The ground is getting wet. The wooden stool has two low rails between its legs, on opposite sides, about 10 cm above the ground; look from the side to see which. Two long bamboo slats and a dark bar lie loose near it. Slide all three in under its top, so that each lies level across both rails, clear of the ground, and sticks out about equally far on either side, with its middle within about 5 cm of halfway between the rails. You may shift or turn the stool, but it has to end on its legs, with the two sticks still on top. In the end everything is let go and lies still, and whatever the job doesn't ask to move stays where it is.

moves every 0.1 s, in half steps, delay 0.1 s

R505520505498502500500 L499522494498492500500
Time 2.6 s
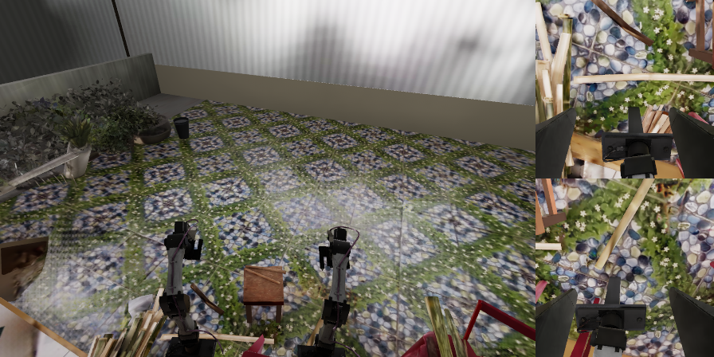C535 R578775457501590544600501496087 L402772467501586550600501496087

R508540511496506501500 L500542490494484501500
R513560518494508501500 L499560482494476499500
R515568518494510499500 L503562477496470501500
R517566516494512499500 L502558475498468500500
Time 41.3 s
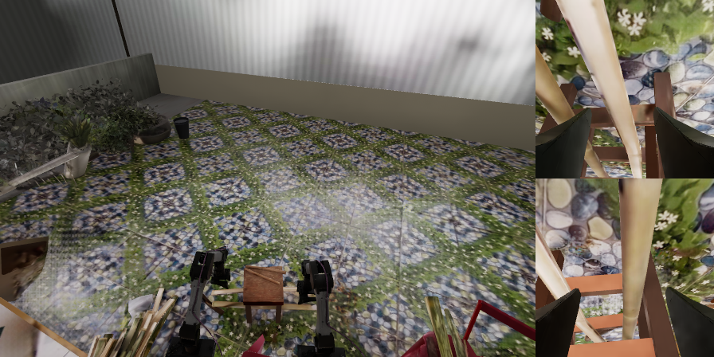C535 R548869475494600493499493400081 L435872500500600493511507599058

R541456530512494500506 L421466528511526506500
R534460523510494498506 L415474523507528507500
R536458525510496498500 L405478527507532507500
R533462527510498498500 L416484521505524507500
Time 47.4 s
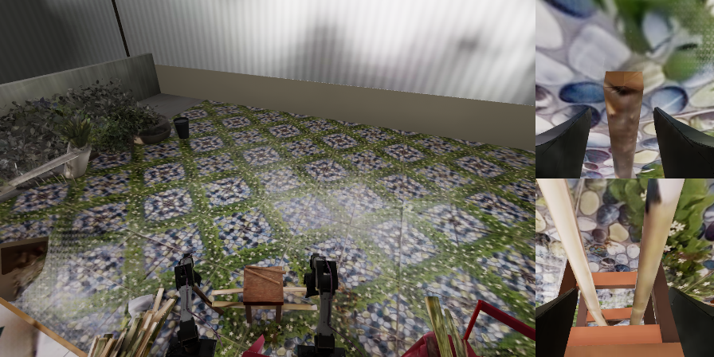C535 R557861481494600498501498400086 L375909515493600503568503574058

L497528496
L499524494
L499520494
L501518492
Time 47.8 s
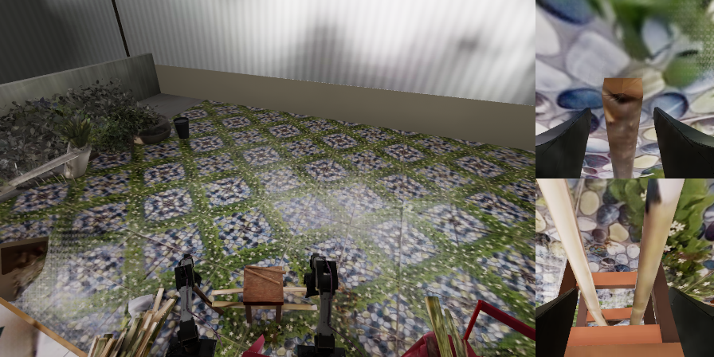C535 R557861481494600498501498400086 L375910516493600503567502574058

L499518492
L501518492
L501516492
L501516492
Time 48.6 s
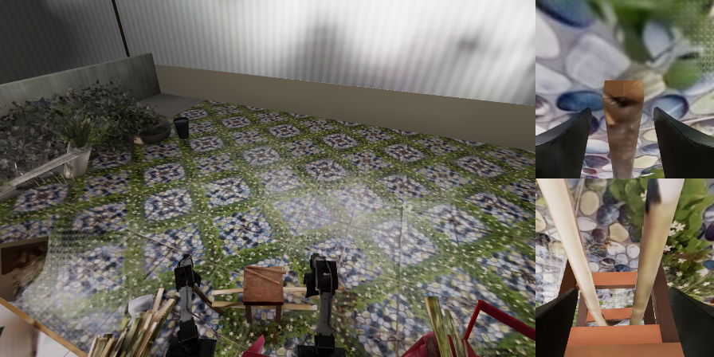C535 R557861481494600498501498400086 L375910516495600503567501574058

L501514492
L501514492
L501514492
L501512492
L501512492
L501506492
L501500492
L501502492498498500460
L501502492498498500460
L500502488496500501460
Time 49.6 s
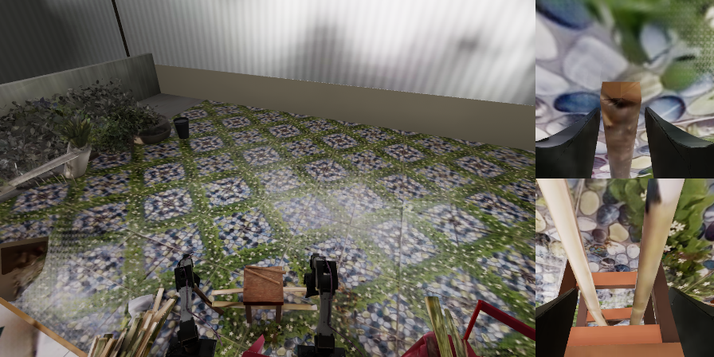C535 R557861481494600498501498400086 L375910517495600504566500575036

L500502486494502501469
L500502486494502501469
L500502488496502501469
L500496488
L500490486
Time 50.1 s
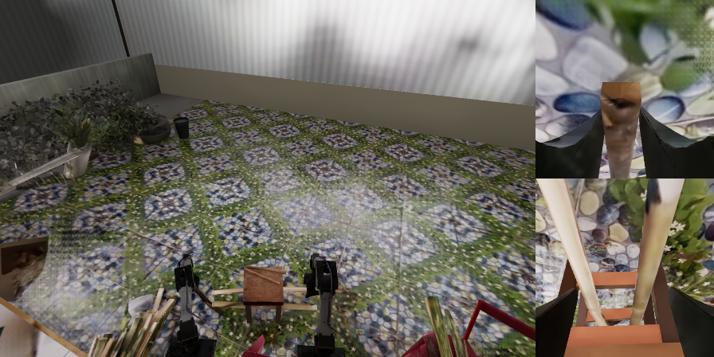C535 R557861481494600498501498400086 L375910516495600504566500575030

L498478488
L495468493
L485454492
L477440495
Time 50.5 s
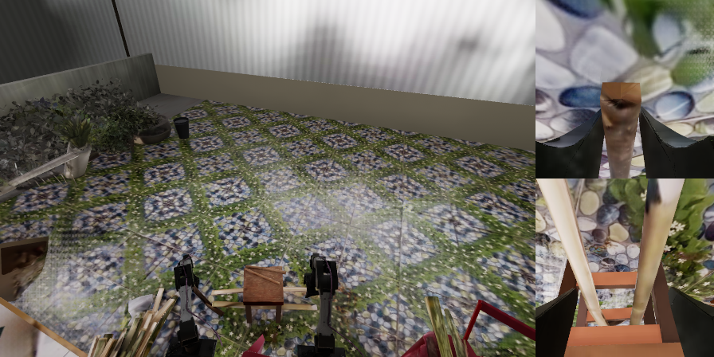C535 R557861481494600498501498400086 L375910513495600500566503575031

L459428498
L444416507510504502490
L433408512515504504490
L424400522519506503490
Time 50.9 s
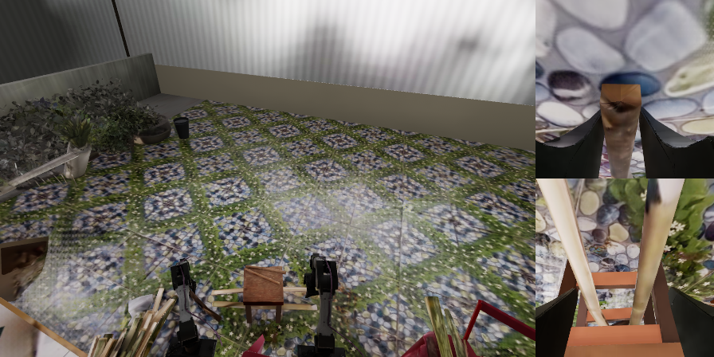C535 R557861481494600498501498400086 L370910502497600493564508576030

L427390527521506505490
L431386527521508505490
L444378529521508505490
L454372531521508503490
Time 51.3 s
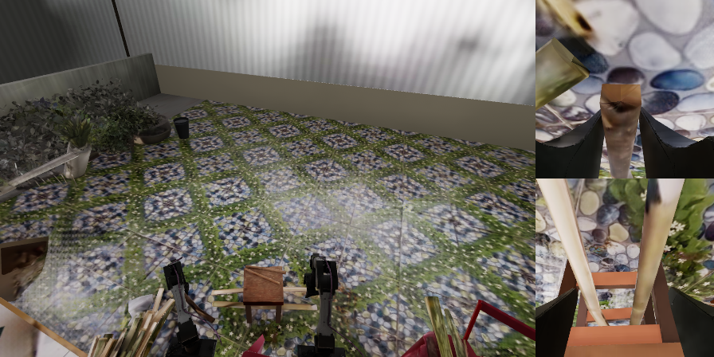C535 R557861481494600498501498400086 L361903498497600493564507577030

L467362535519508503490
L474356538519508505490
L484358539519508503490
L487362536519506503490
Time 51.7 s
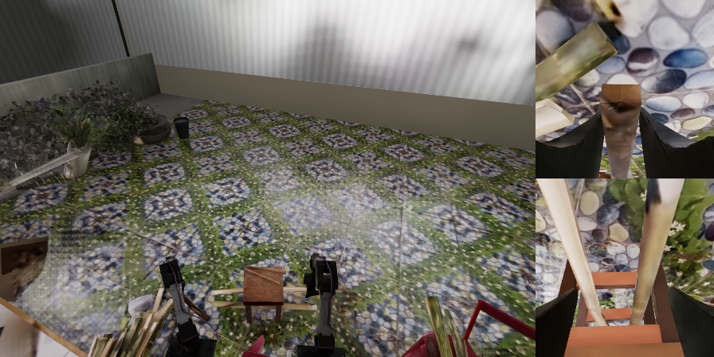C535 R557861481494600498501498400086 L358891497496600495565507576030

L491378534519506503490
L495392531519504503490
L495412533517504503490
L495424533516504502490
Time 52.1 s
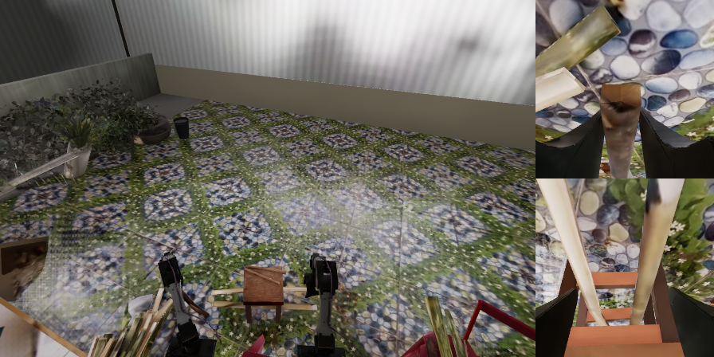C535 R557861481494600498501498400086 L358883497496600496565506576030

L493432535516504502490
L493432535516504502490
L493432535516504502490
L493432535516504502490
L491436536517504503490
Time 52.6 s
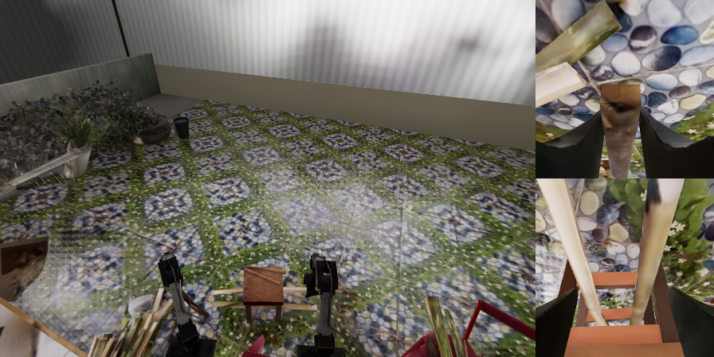C535 R557861481494600498501498400086 L358881497496600496565506575030

L493450531514502502490
L497470521508502501490
L502490512
L501500508
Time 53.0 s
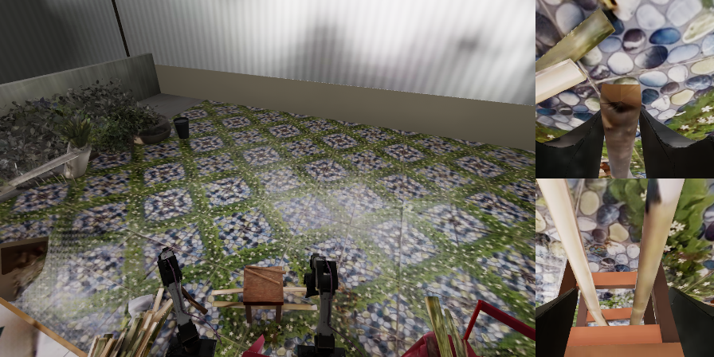C535 R557861481494600498501498400086 L357874500494600501566503575030

L501502508
L501502504
L500506500
L500506500
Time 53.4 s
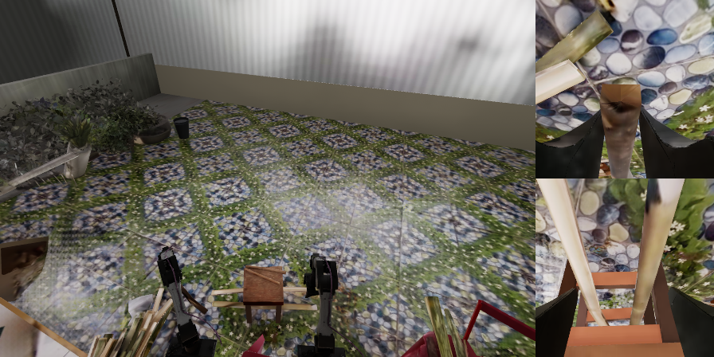C535 R557861481494600498501498400086 L356874501494600502566502575030

L500506498
L501508496
L501508496
L503508495
L501508496
L510508486498492498490
L517510479498482498490
L535512462498468498490
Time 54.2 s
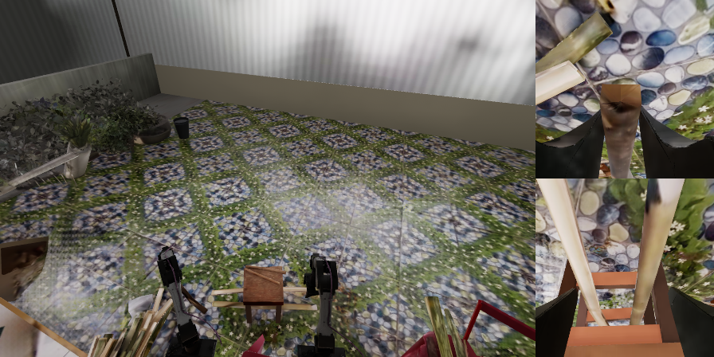C535 R557861481494600498501498400086 L357874501494600502566502576030

L542500457500456498490
L544482459502448500490
L543476467505444503490
L545478467505442503490
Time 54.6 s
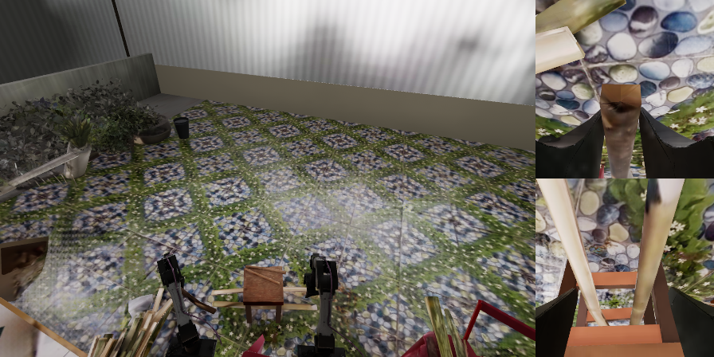C535 R557861481494600498501498400086 L363878492496600498550503587030

L551482462502442502490
L552486460500442500490
L553486462500442502490
L564486468502446502490
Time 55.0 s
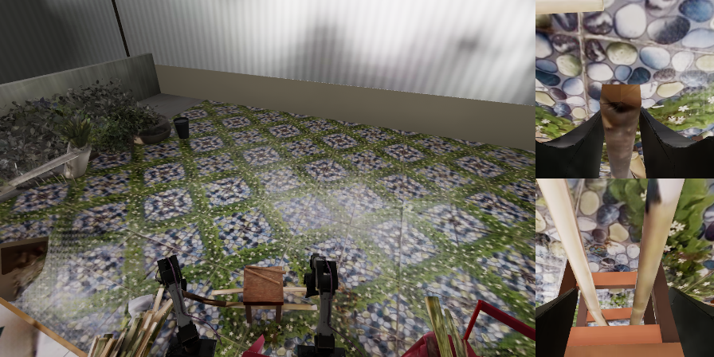C535 R557861481494600498501498400086 L371877485497600497524504597030

L577486472502452502490
L560488485502464502490
L564490496503476504490
L569492503503484504490
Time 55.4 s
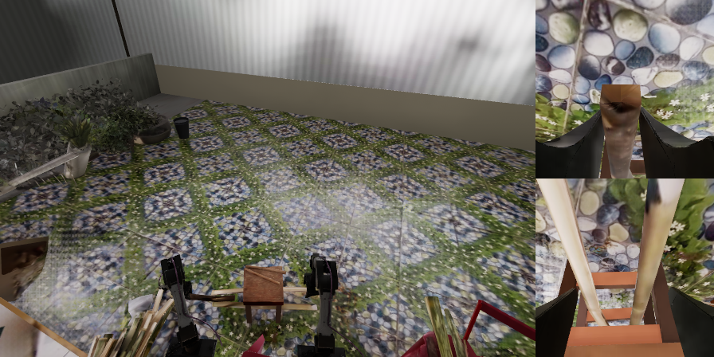C535 R557861481494600498501498400086 L381876480497600496505504600030

L587490503503490504490
L565492502502492502490
L563492502503492504490
L567494502503492504490
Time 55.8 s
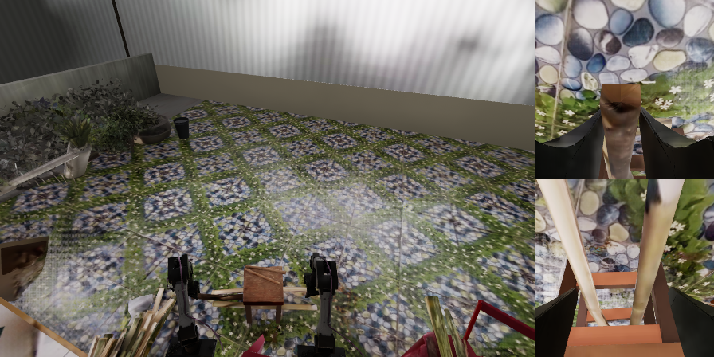C535 R557861481494600498501498400086 L393876481497600496503504600030

L583494501503492504490
L591494502504494501490
L589494502504492501490
L583494501504492501490
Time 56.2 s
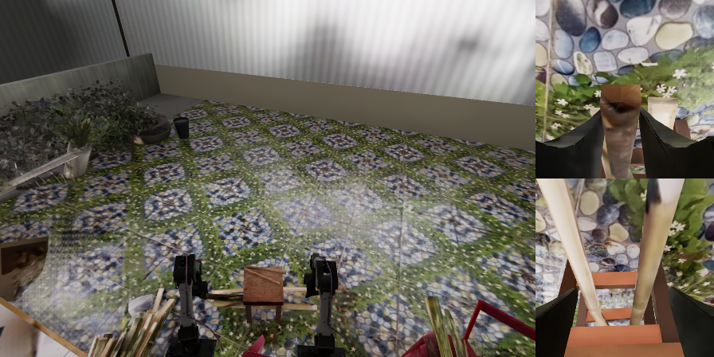C535 R557861481494600498501498400086 L408877482496600495503505600030

L583496503504490501490
L585496501504490501490
L585496501504490501490
L585498501504492501490
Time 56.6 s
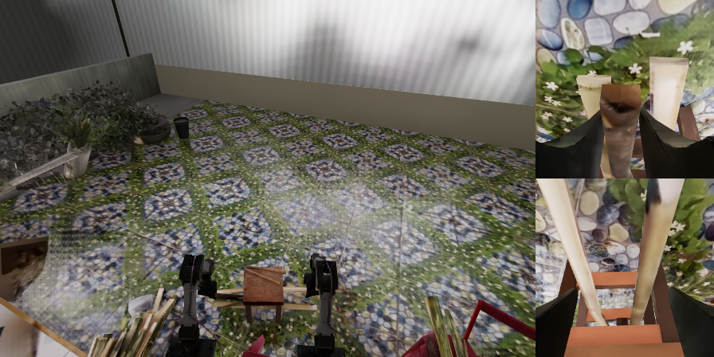C535 R557861481494600498501498400086 L420877482495600496503504600030

L585500503502492502490
L582500508502492500490
L585502513504490499490
L586510507500490500490
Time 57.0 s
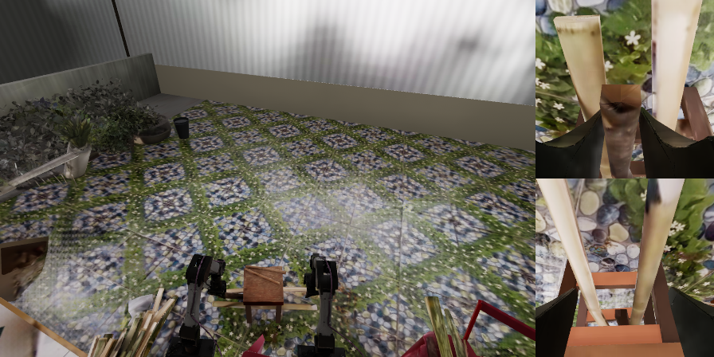C535 R557861481494600498501498400086 L434876483495600499503501600030

L585516497498492500490
L583522497496492501490
L581522500498492500490
L559528503498492500490
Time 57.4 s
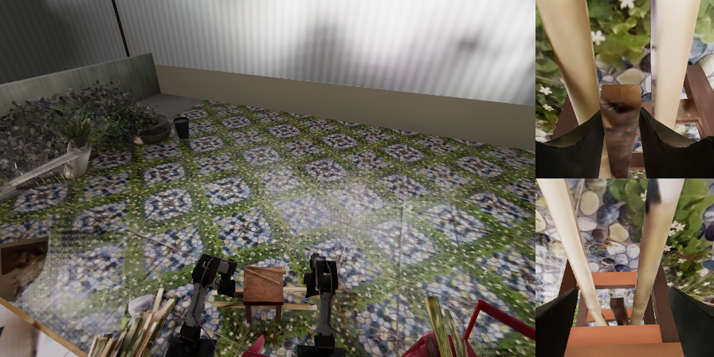C535 R557861481494600498501498400086 L450877485495600499503501600030

L536534500498492500490
L514538498498492500490
L505538495498494500490
L506538497
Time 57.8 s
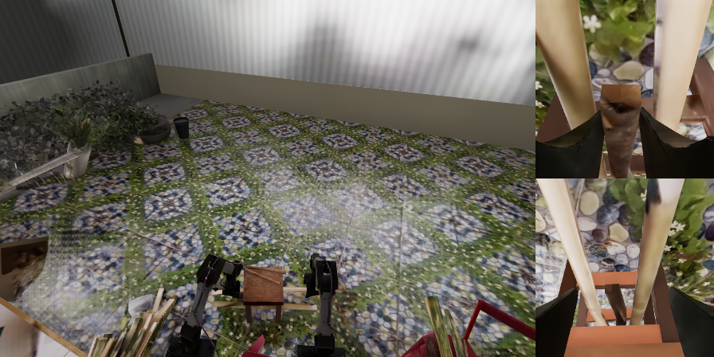C535 R557861481494600498501498400086 L453881485494600498500502600030

L505538495
L505530495
L503524493
L501520494498498502514
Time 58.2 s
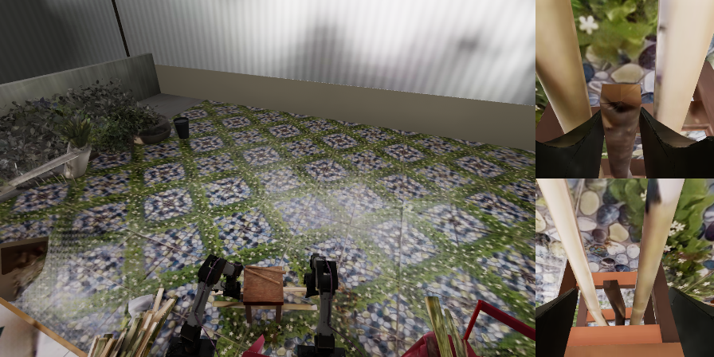C535 R557861481494600498501498400086 L454883485496600498500502600030

L501518494499498504508
L501518494499498504507
L501516494
L499510496
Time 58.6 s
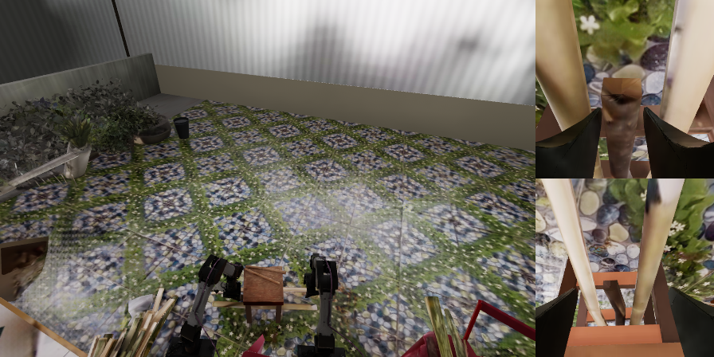C535 R557861481494600498501498400086 L454885484496600497499503600039

L498504498
hold
L494478501
L490456502
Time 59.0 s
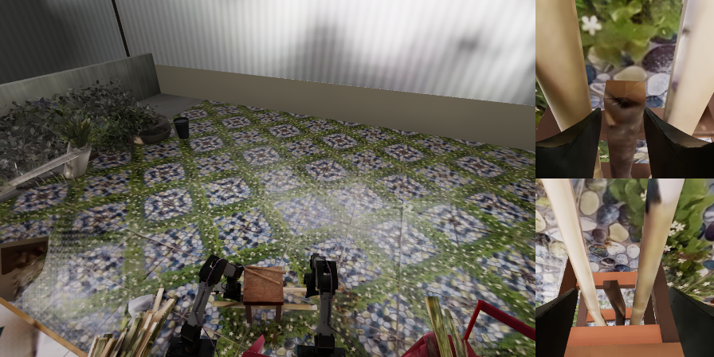C535 R557861481494600498501498400086 L455886484495600497499503600039

L470428505502502500508
L451400512505502495508
L434398518507502493522
L419414512505504493518
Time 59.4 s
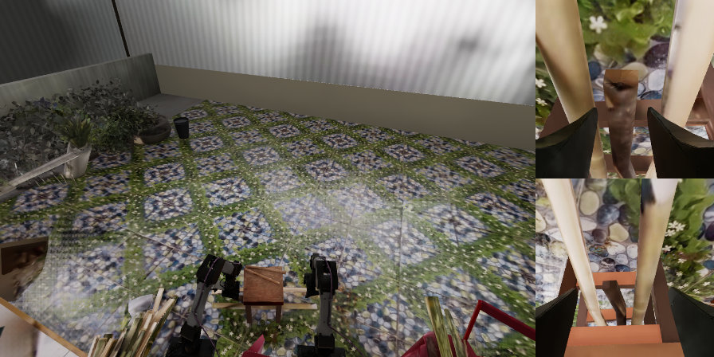C535 R557861481494600498501498400086 L450875485495600498498502600053

L417436499501506492510
L444456488497508494500
L452456489499510492516
L454454491501508492516
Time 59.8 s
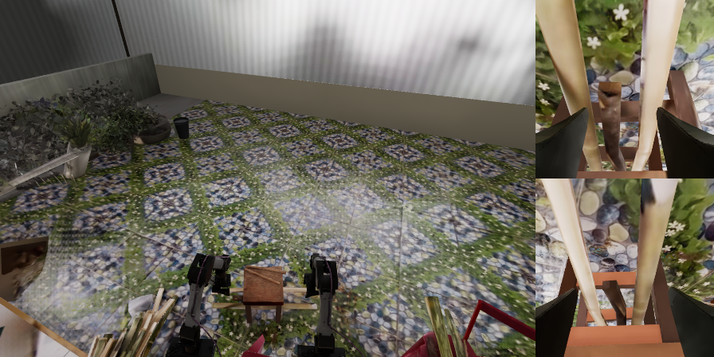C535 R557861481494600498501498400086 L438870487496600498498502600070

L454450491501508492509
L454452493501506492500
L464458491501506492500
L476466491501506494500
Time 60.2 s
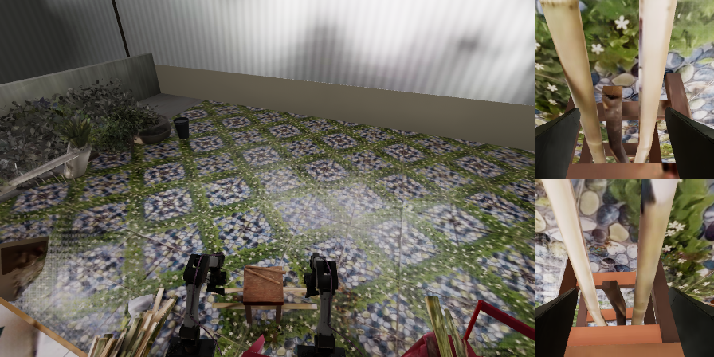C535 R557861481494600498501498400086 L432866487498600497499503600079

L472462492503506491507
L463456494503506491507
L467458495503504493500
L481466495503504493500
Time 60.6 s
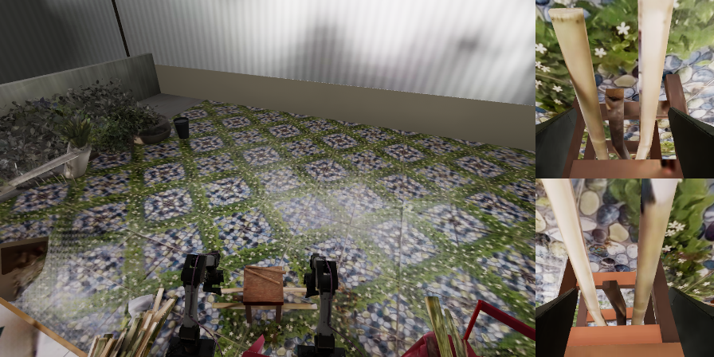C535 R557861481494600498501498400086 L426863487499600497500503600086

L495472495503504493500
L499474494503504493500
L499474494503504495500
L497474494
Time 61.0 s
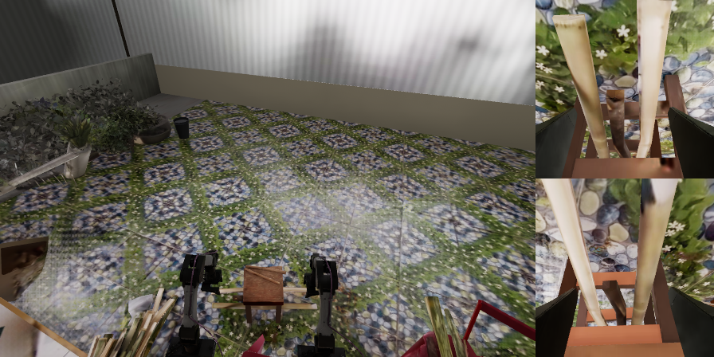C535 R557861481494600498501498400086 L426862487500600497501503600086

L497480494
L497492492
L498500490
L499502494
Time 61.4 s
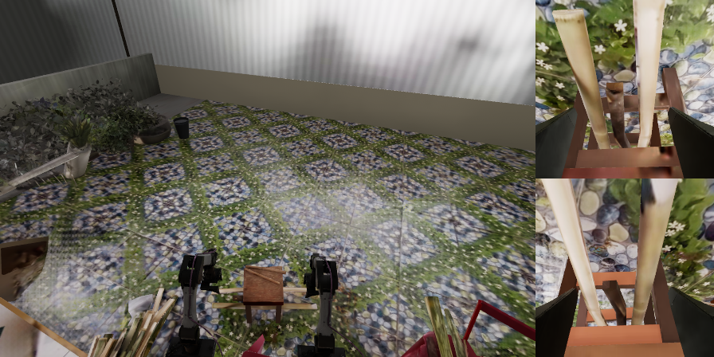C535 R557861481494600498501498400086 L426860487502600499502501600086

hold
hold
hold
hold
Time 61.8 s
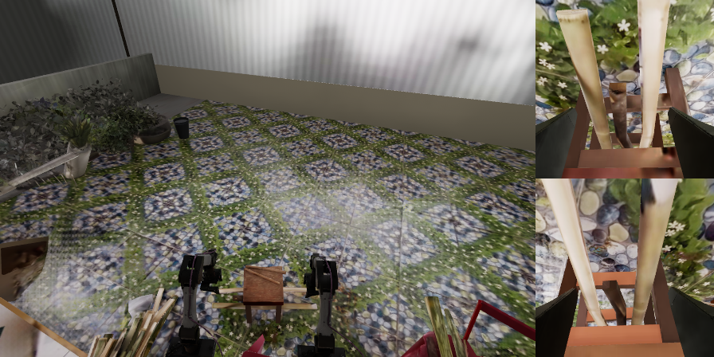C535 R557861481494600498501498400086 L426860486502600498502502600086

hold
hold
hold
hold
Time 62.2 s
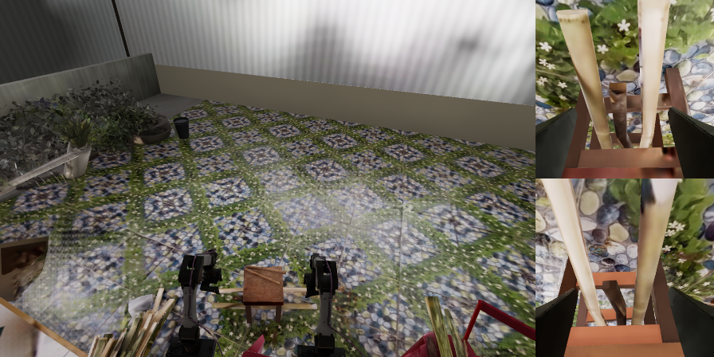C535 R557861481494600498501498400086 L426860486502600498502502600086

hold
hold
hold
hold
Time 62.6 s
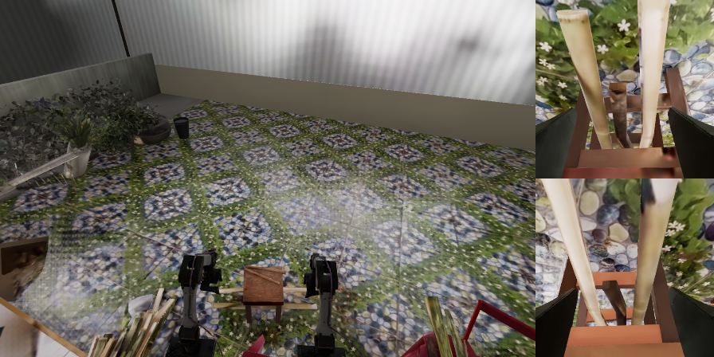C535 R557861481494600498501498400086 L426860486502600498502502600086

hold
hold
hold
hold
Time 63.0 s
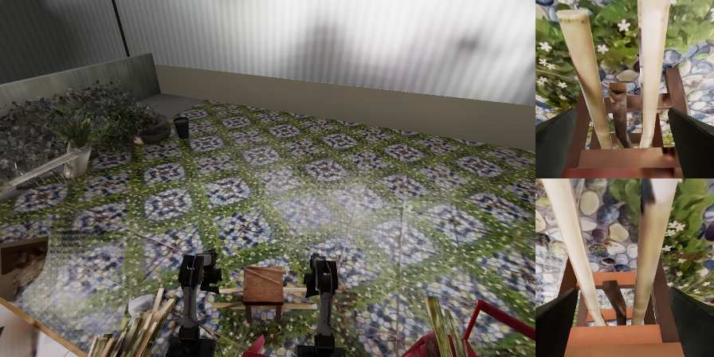C535 R557861481494600498501498400086 L426860486502600498502502600086

done
